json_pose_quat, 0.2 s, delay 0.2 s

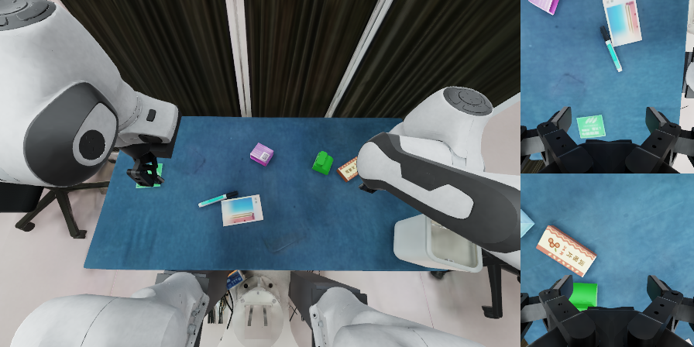R 401 -289 168, 1 0 -100, -95 30 -1, 85. L 329 255 304, 0 2 -100, -100 -2 0, 85. Camera 149 10 750, 36 3 -93, 9 -100 0
{"right": {"position": [0.401, -0.289, 0.168], "rotation": [0.003, -0.591, 0.807, -0.004], "gripper": 0.085}, "left": {"position": [0.329, 0.255, 0.304], "rotation": [0.009, -0.713, 0.701, 0.006], "gripper": 0.085}}

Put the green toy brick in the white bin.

{"right": {"position": [0.435, -0.259, 0.140], "rotation": [0.000, -0.585, 0.811, -0.002]}}
